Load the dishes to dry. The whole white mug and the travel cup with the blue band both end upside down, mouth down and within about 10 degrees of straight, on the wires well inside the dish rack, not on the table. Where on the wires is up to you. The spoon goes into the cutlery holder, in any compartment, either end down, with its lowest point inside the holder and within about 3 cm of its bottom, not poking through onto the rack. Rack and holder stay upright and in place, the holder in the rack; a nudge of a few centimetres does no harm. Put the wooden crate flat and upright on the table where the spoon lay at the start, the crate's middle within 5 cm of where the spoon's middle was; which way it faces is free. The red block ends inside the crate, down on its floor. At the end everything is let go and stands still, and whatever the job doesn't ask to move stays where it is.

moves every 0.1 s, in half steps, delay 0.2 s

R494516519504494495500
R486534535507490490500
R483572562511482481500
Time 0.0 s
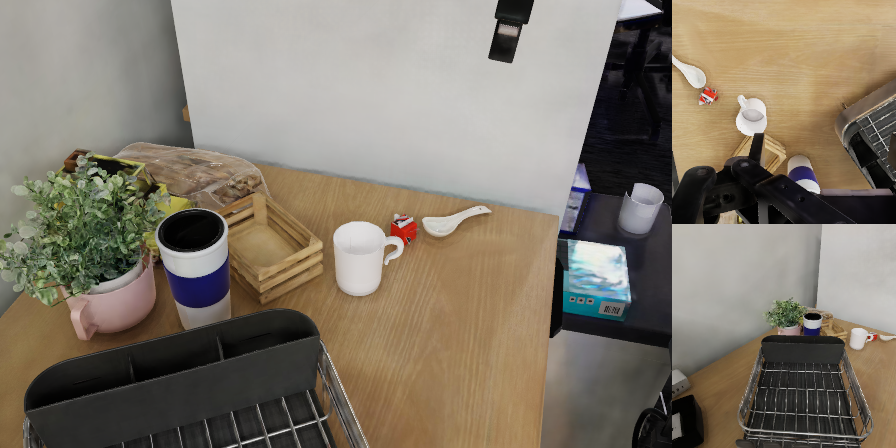C541 R543580404491600498473495404087e652514346

R478604587513474475500
R476634607513468471500
R476652621514464469500
R478662626511462470494
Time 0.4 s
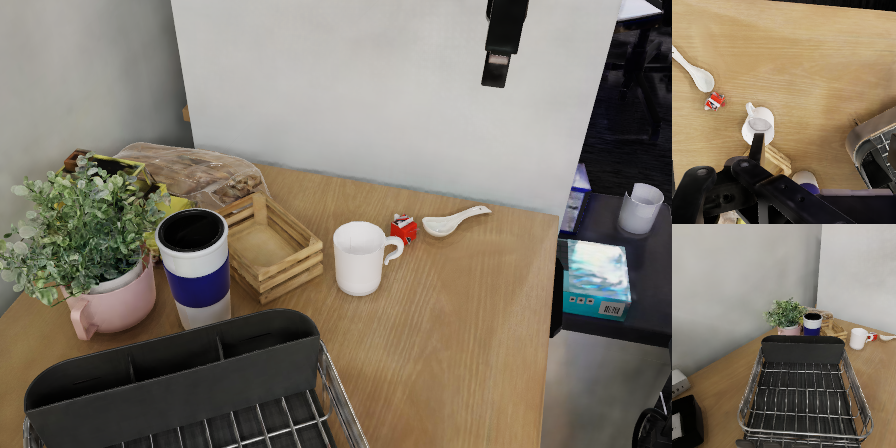C541 R542593411500600501483501402087e644515349

R481664630511460472494
R484662629509460475492
R484660627505458478500
R483658620501458483494
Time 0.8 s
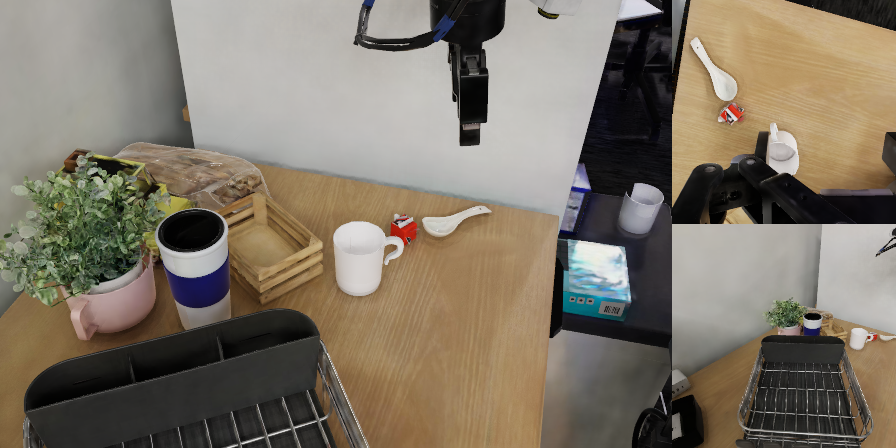C541 R540623429515599506504506400080e624520358

R480660616499458487500
R480662616498456490495
R481664614496454494500
R483656606495454498500
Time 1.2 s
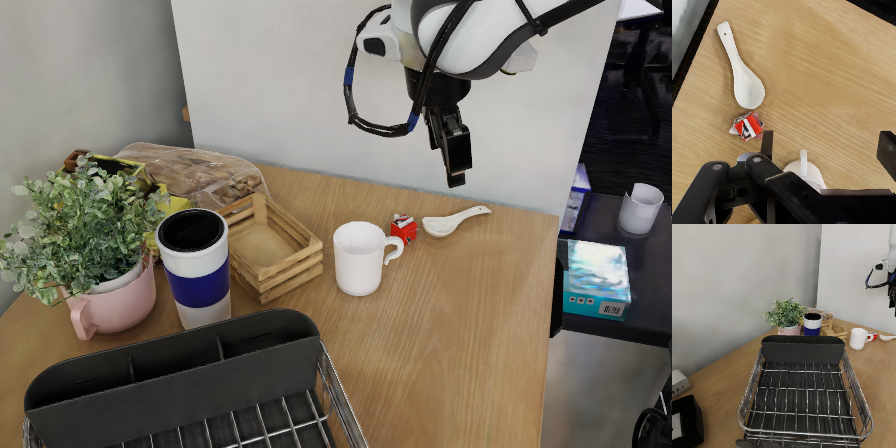C541 R540645442520598509523504403075e610529366

R483648600491456500500
R494616576492464503500
R501586555492472503500
R499544532496482505500
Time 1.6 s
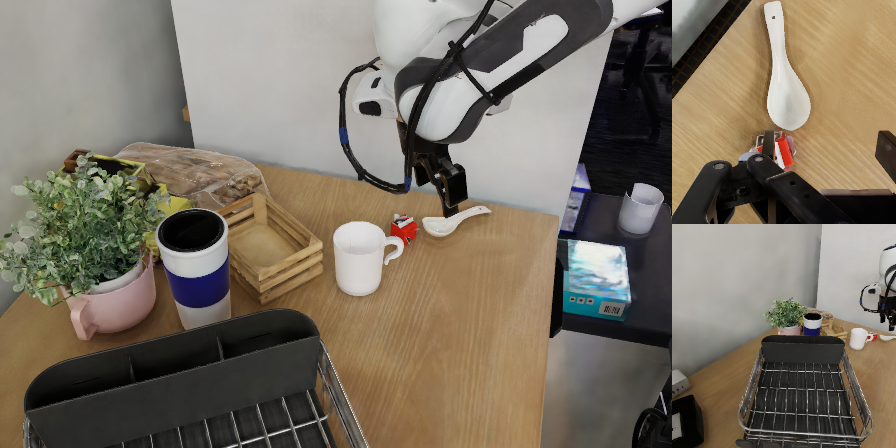C541 R541669456521597511544501410074e600541376

R491512516496490505500
R484494506498494505500
R483488503498496505500
R485490504498498505500
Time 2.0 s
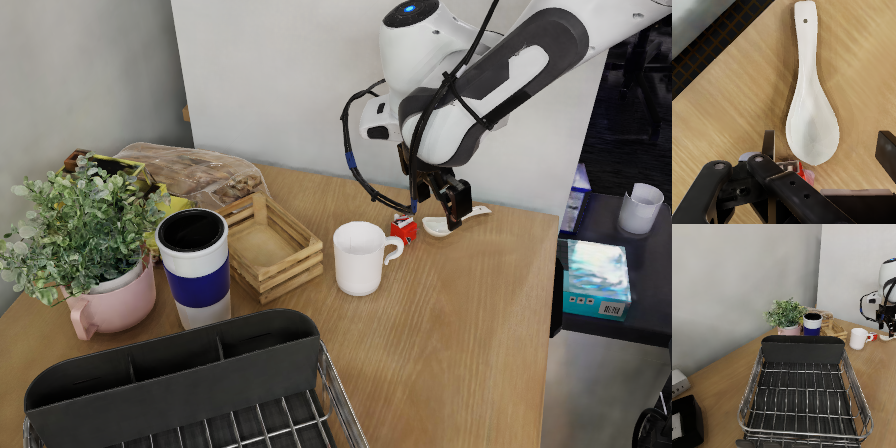C541 R543676460520597511550499414074e598546380

R489492504
R492492503
R495496502
hold
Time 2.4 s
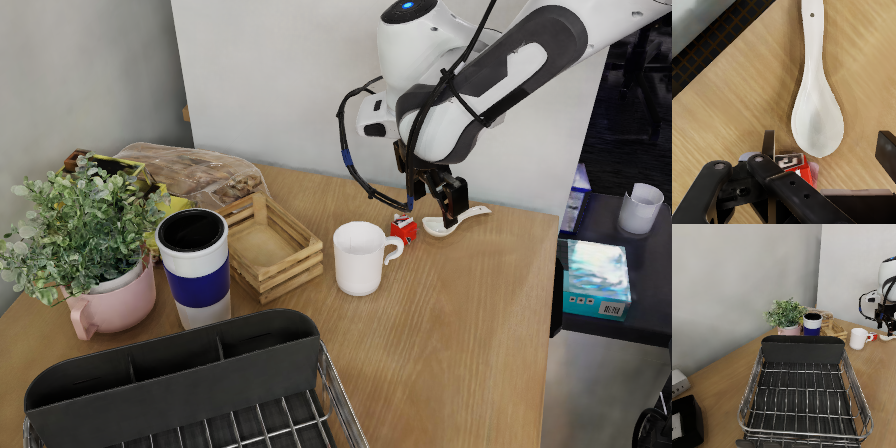C541 R541675460518598511551500414074e598546381

hold
hold
hold
hold
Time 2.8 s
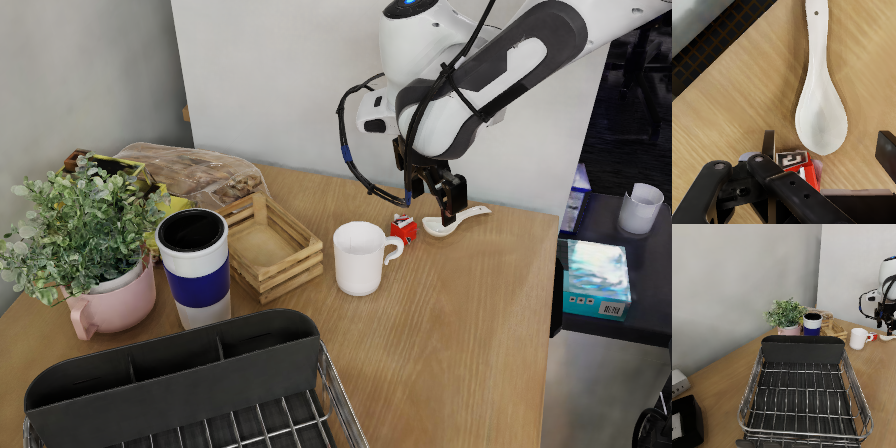C541 R541675460517598510551500414074e598547381

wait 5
R504516502
R505534504501498503500
R506548507
R506558511
R507560510
R505554509
R503546508
R501538507
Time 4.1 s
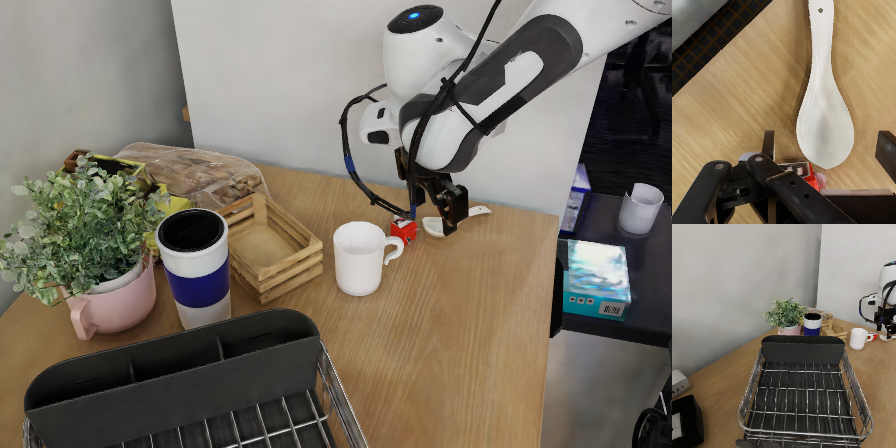C541 R542682461517598510551500414074e597549383

R501524503500500500500
R503514499
R500510500
R500510500
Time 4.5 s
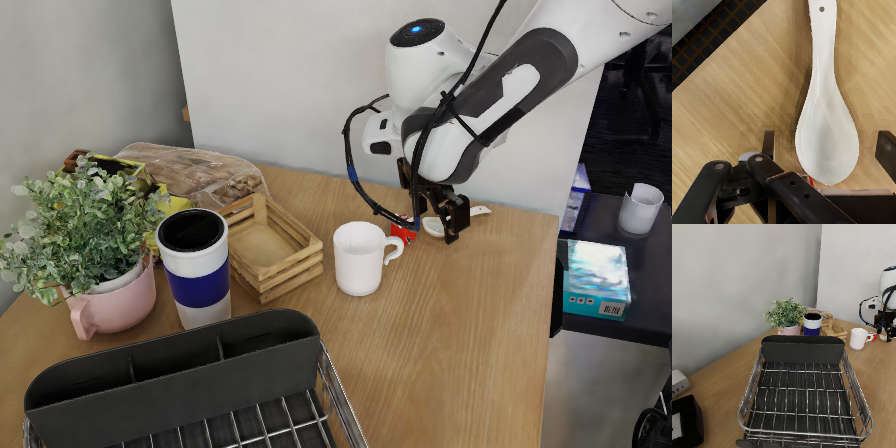C541 R543684461517598510551500414074e597550384

R500510500
R500510500
R500510500
R500510500
R502508501501500498460
R502506501501500498460
R499504502500500500460
R499500502500500500460
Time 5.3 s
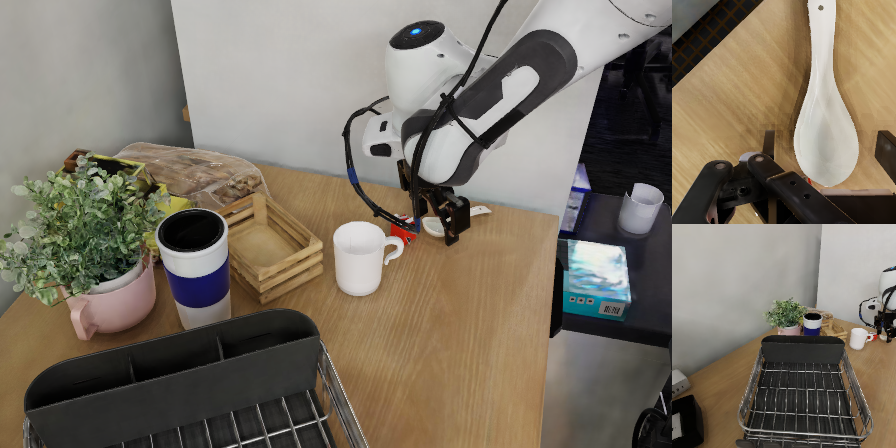C541 R543685461517598510551499414058e596551384

R498500504500500500460
R499500502500500500460
R505482498501500498460
R510466493499500497490
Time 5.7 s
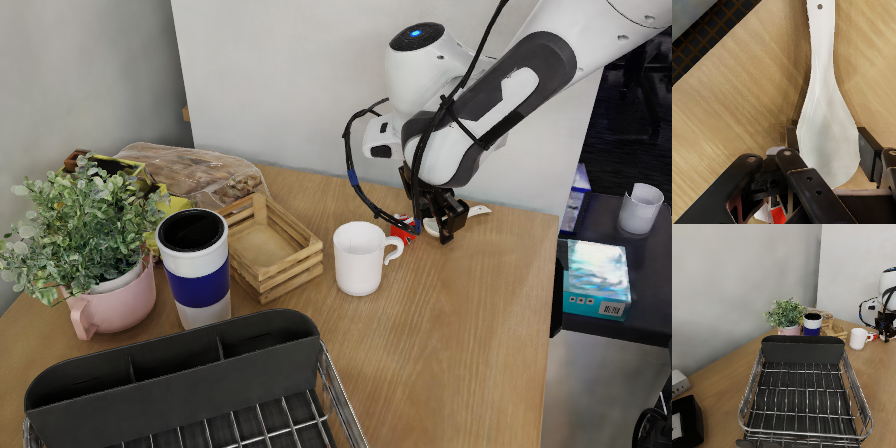C541 R543685461517598510552499414045e596550384

R510448492500502496490
R510432492502504496490
R509406484505512494490
R508388477510522493490
R494372455518536495490
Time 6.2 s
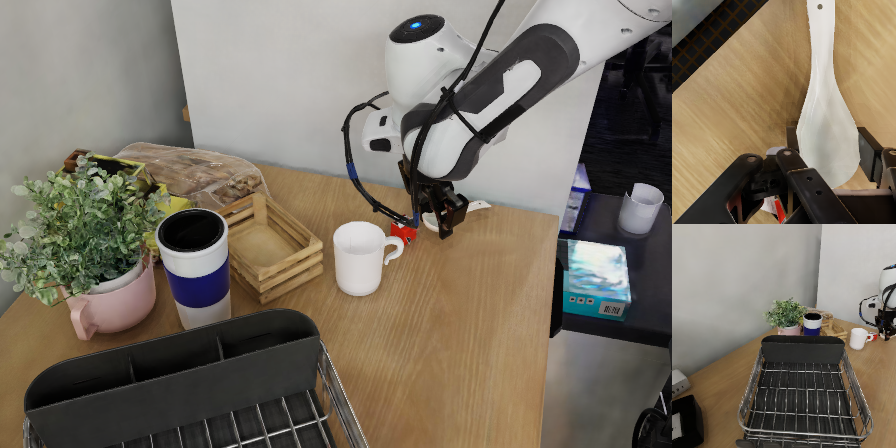C541 R542679461517598510549500413045e598547381

R480362438526546496490
R464366418532550501490
R455372410537550506490
R451384405539550511490
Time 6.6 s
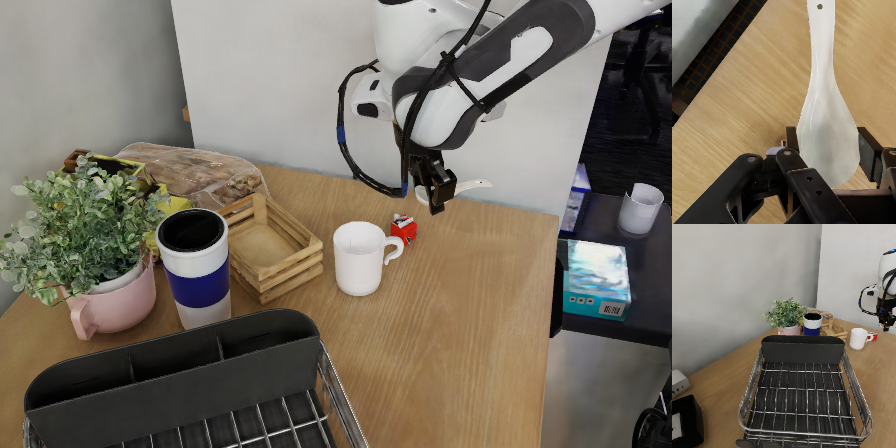C541 R534662454517597517528511405045e599540372

R450392407539550515490
R449398409539548520490
R447400413538546522490
R445404414539544524490
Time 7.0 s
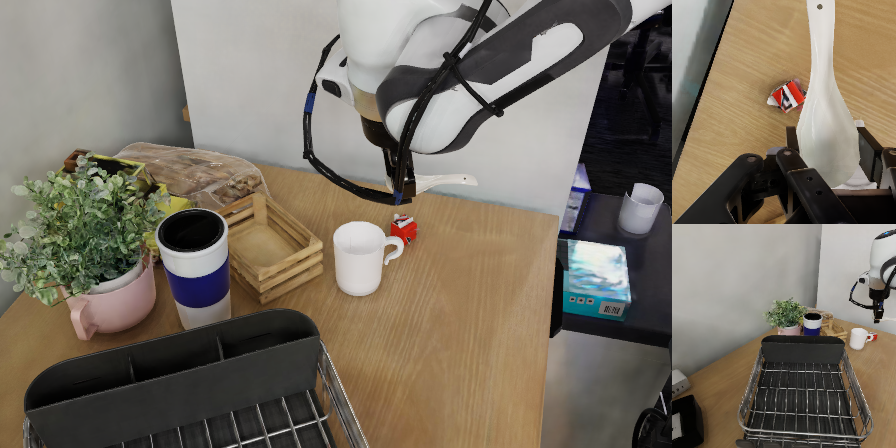C541 R521647440513594530502530405045e601533360

R444406415540544527490
R440408418541542530490
R438410419541542531490
R432414421541540536490
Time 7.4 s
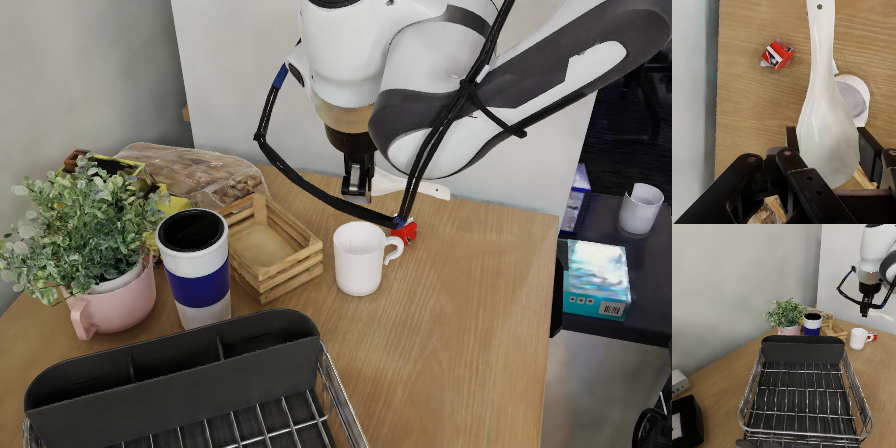C541 R508636427507589545476545414045e602530350

R428418426542540539490
R423420428545538542490
R421422427546536545490
R417426427546534549490
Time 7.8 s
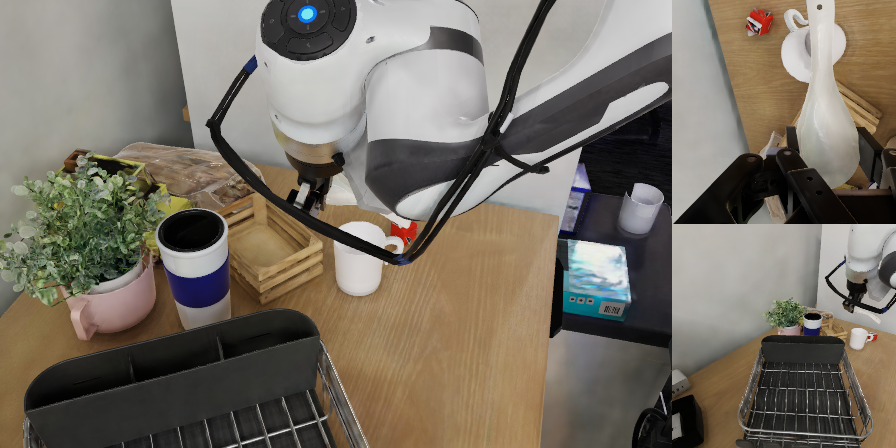C541 R498628414500582557454551427045e603529343

R412430427547532552490
R409436428547528556490
R406440427548526559490
R407446425548524563490
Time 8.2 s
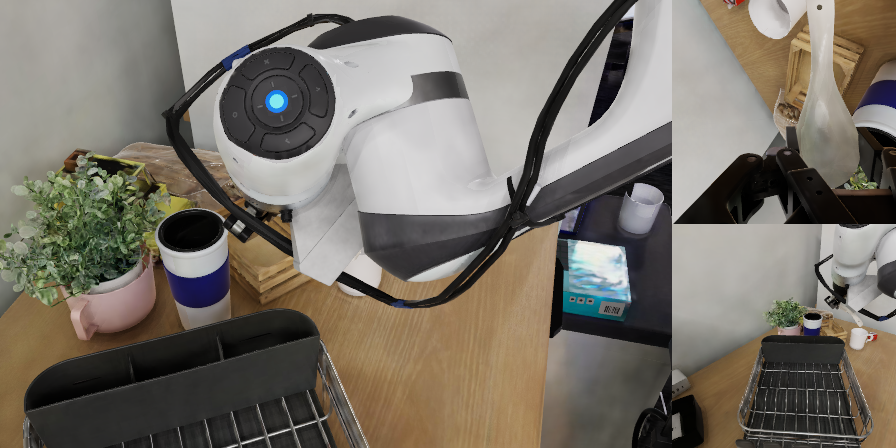C541 R486621399490570571431546445045e601531334

R405450424549522566490
R406456422548518568490
R404462422549514571490
R414468428547508567490
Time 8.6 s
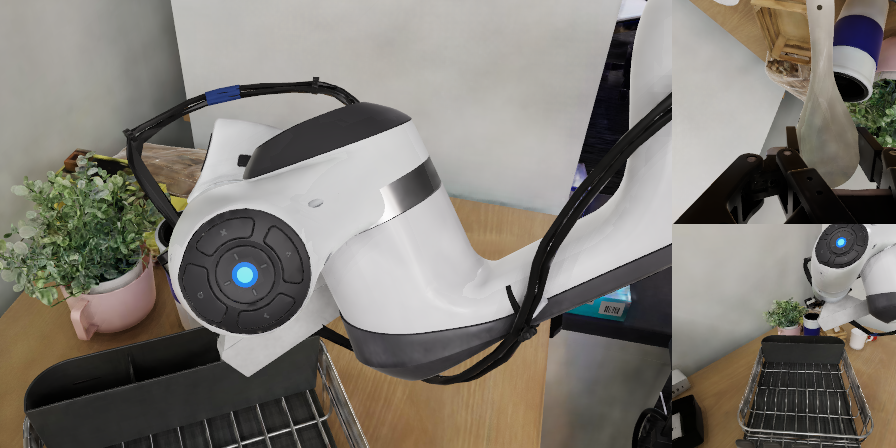C541 R472618384479549585411527462045e595539321

R422474434546504564490
R445484447533502552490
R462490457525500542490
R474478475518498528490
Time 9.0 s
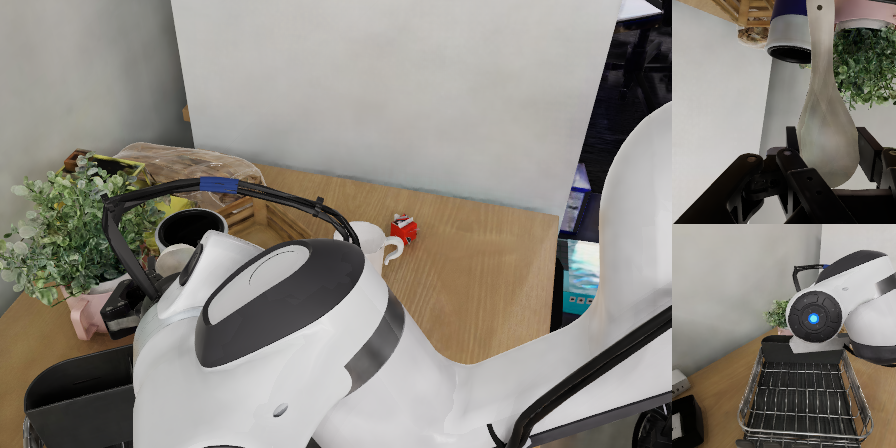C541 R464621373472531591406509468045e591548312

R482464492516498518490
R486452502514498513490
R489448506513498510490
R490452502513498510490
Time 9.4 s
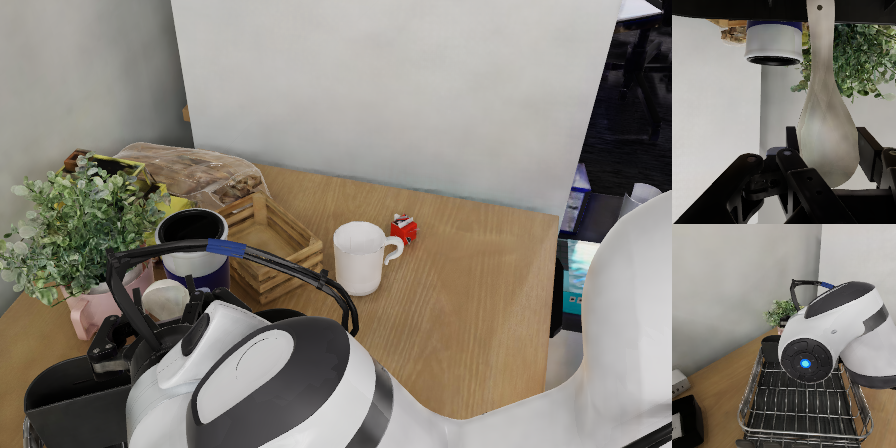C541 R462624370470527591405502468045e589553308

R491456500511498509490
R495464498510500507490
R497476497507500503490
R499488497
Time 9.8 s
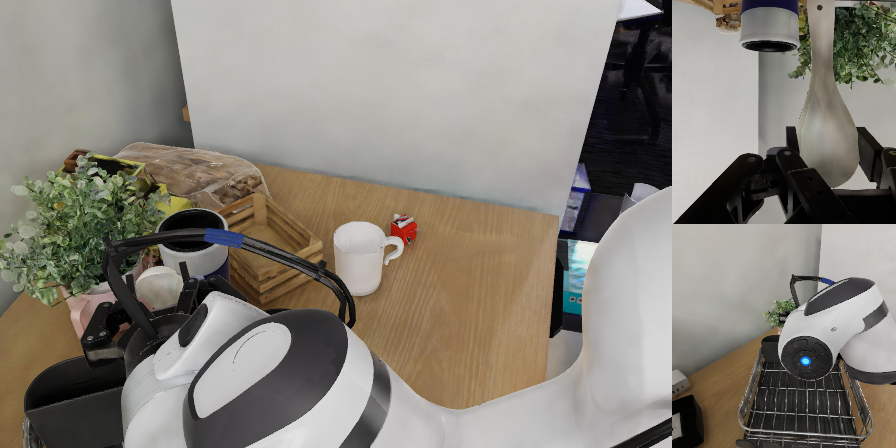C541 R461620371468523592405500467045e589553308

hold
hold
R501504503
R501504503
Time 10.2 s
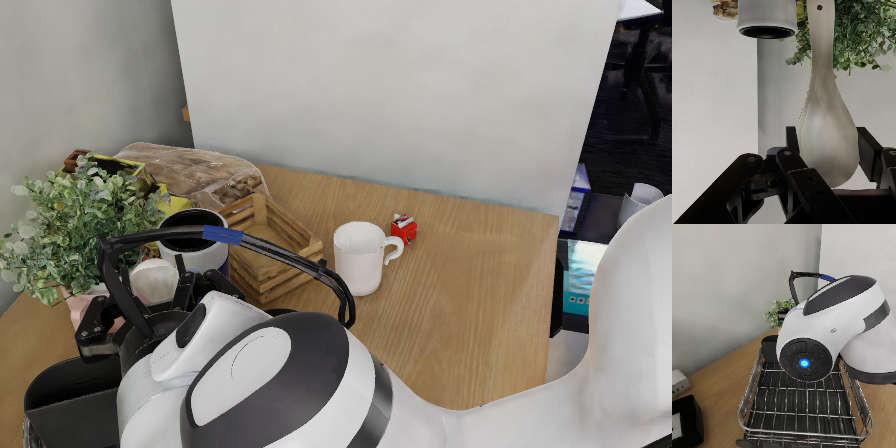C541 R461618370468520593405500467045e590553307

R501504503
R501504503
R501504503
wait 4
R493524501498500504490
R487546501
R485580500
R481604498497498503490
R481612498
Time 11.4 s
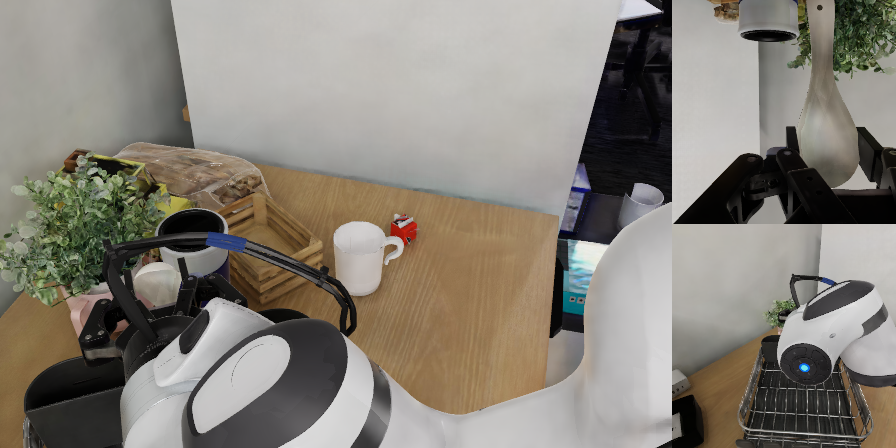C541 R461622371469519593405499468045e588555307

R481608498
R483588499
R486572498
R486554496494500499490
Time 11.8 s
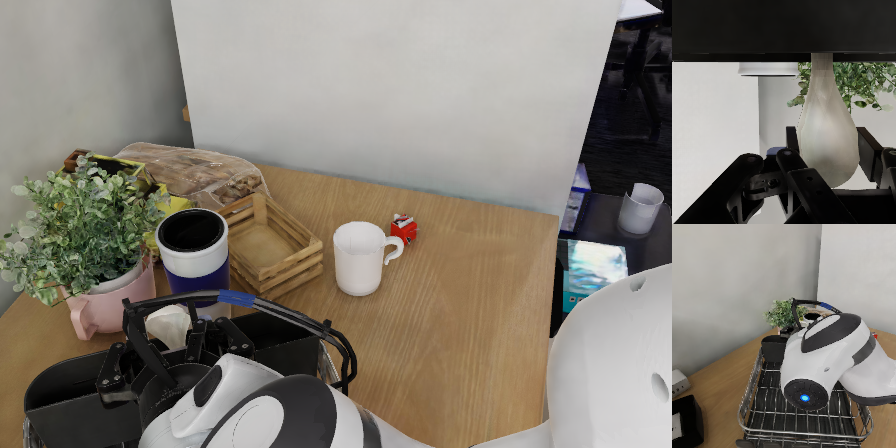C541 R461638371468518593406499467045e585563305

R489544495494502499490
R495528496495502498490
R502516496493502497490
R503510497493502497520
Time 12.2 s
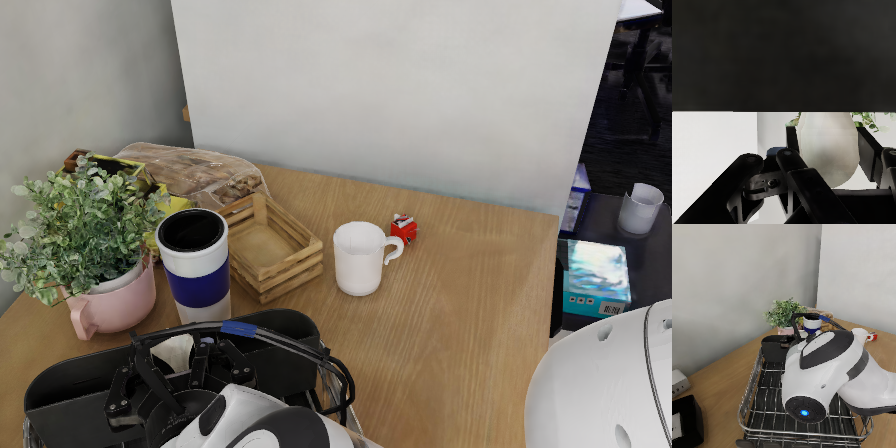C541 R461643371467517593406500467045e583567305

R502506496493502497520
R502506496492502499520
R502506496493502497514
R516496485493504497500
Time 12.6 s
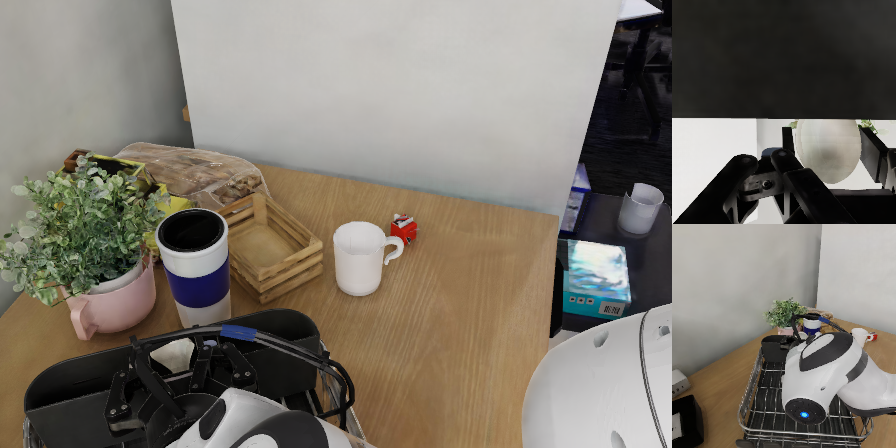C541 R461643371467517593406500467064e583568305

R529486474492506494500
R537470451492506494500
R547456434493506492500
R552454438488508492500
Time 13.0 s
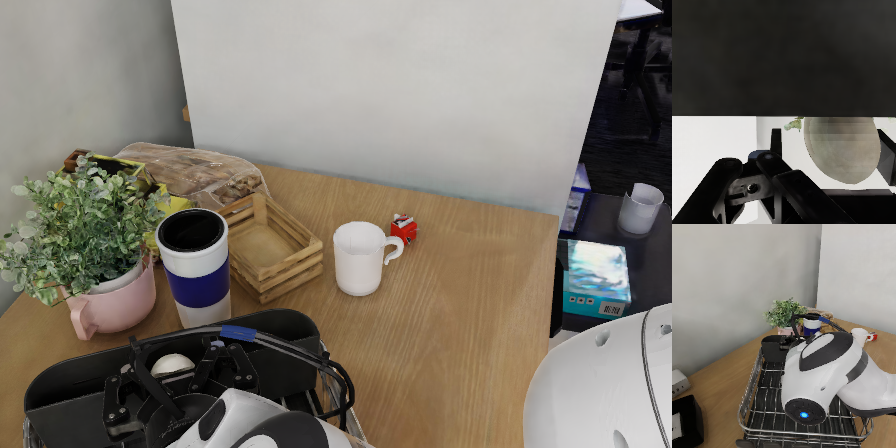C541 R461641368467517593406500467065e584565304

R555456450484510493500
R555464499470516493500
R554470540457520494500
R565476589446532498500
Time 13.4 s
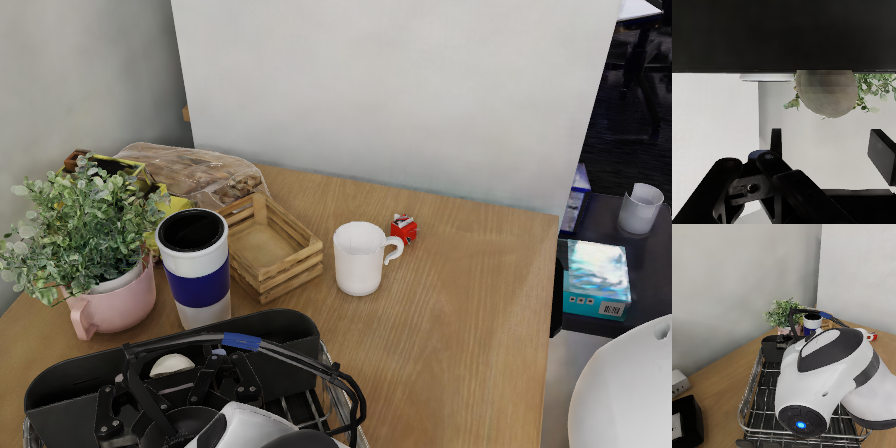C541 R464634361469520593405498469065e587560304

R572480618439538499500
R580496635436544500508
R585510637437546503508
R588532630441548504514
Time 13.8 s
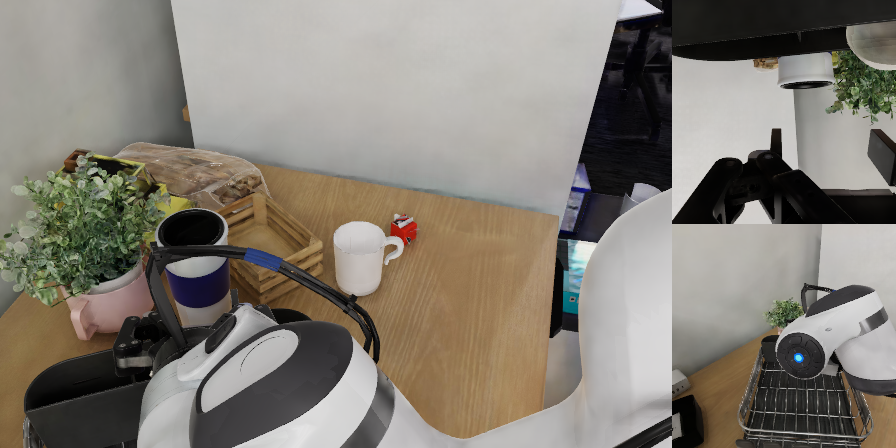C541 R474629382489543590401491492069e588550314

R590550622444548503507
R587574614447546505513
R584590610450544504507
R580602604454544505508
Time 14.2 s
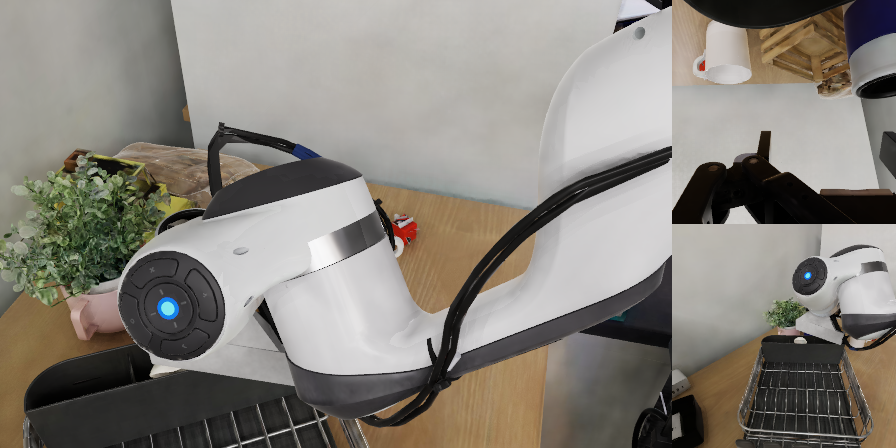C541 R487635405511563577403490522083e587546328

R577610601454542505500
R566616591457540507500
R557620583459536508500
R550602560467530505500
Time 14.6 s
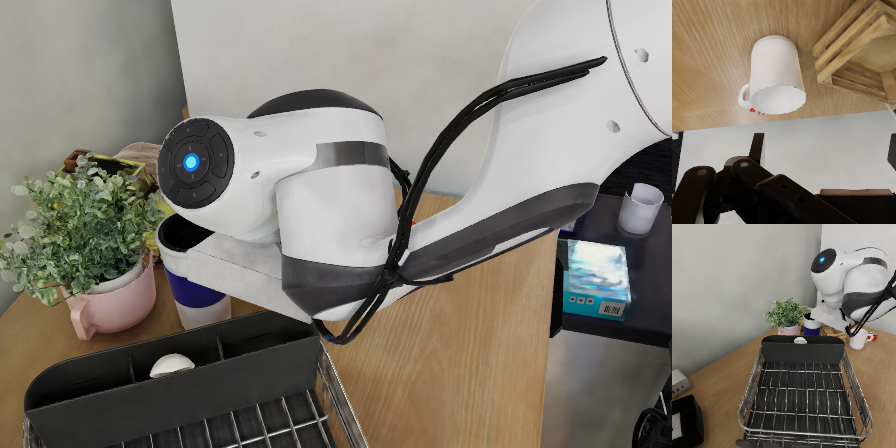C541 R501650422525577558411495546088e584548340

R544582544474524504500
R519552517483514503500
R497528497487506505500
R483514484489500504500
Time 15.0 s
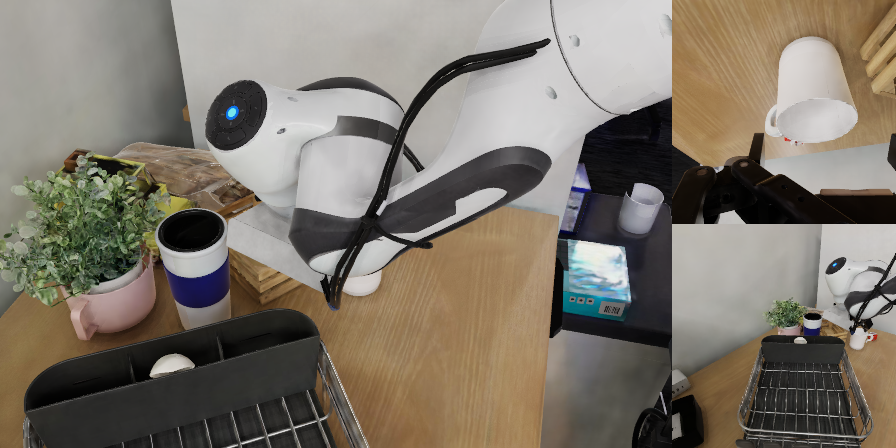C541 R510660432532582547418499557088e582550348

R480508480491498505500
R481506483491498505500
R484506486492498503500
R487504490494498504500
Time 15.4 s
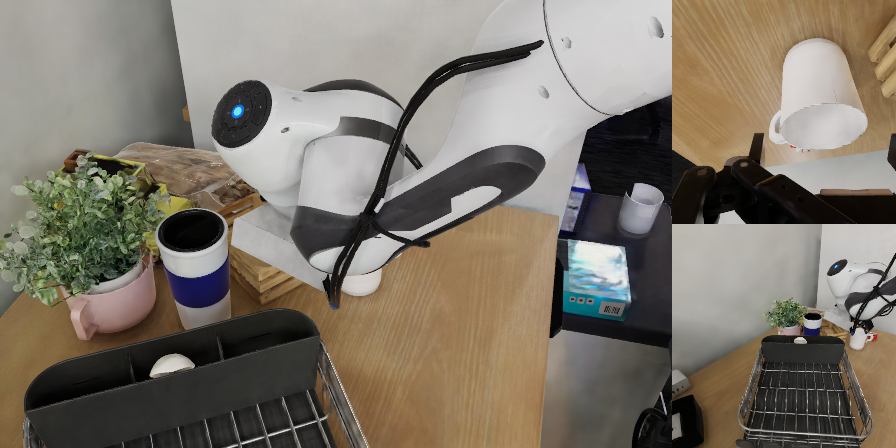C541 R510662431531583546418499558088e582551349

R491504496
R496504500
hold
hold
